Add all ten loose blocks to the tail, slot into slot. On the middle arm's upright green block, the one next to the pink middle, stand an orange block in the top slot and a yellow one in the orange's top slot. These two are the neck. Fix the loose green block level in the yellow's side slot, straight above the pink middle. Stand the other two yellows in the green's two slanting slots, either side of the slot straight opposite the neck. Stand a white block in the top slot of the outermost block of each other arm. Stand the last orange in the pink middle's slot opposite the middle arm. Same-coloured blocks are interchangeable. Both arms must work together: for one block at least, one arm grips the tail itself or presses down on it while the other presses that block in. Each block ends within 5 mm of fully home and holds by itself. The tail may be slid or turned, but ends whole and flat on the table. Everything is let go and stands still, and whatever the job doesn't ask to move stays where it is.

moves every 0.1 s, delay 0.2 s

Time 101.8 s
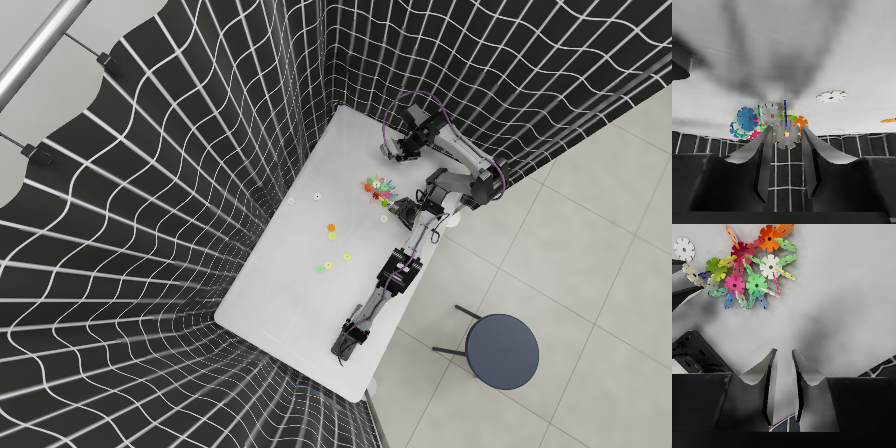C578 R558819374452585476461504592015 L554840337467592523436496423030

L506555464478500494490
L506555464478500494490
L505555464478500494490
L505555464478500494490
L504538475485500496490
L502522487492500497490
L500507494497500499490
L499493502502500500490
L500494501
L500495501
L500495500
L500495501
L500495500
L501495500
L501496500
L500496500
L500496501
L500496500
L500496500
L500496500
L500496500
L500496500
L500497500
L500497500
L501498501
hold
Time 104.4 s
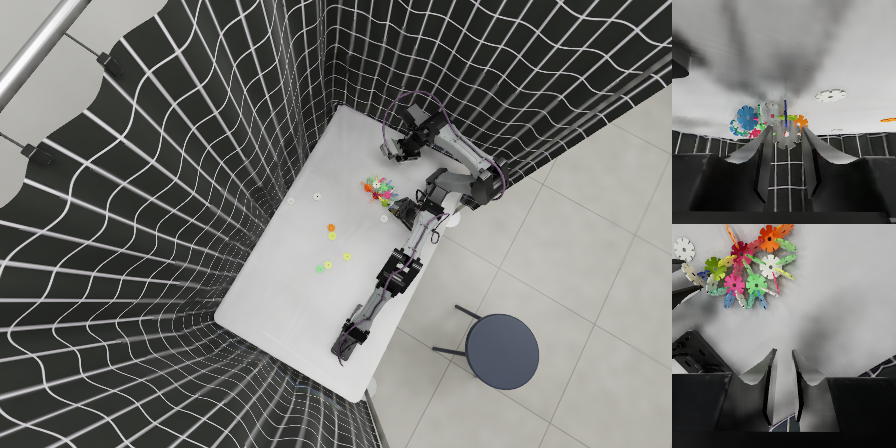C578 R558819374452585476461504592015 L554839337467592523436496423030

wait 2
L500499501500500499515
L500499501500500499515
L501499501500500499514
hold
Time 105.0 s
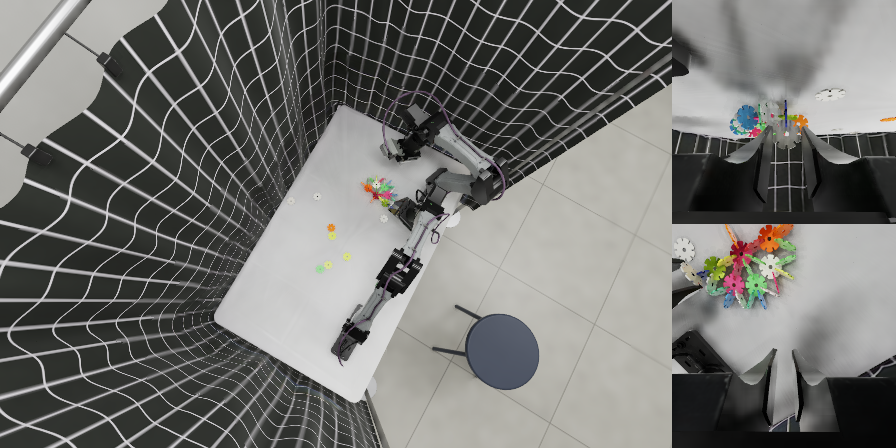C578 R558819374452585476461504592015 L554839337467591523436497423043

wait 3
L502496498
L503492496500500500500
L505485494
L506479492499499500500
L507475489498497499500
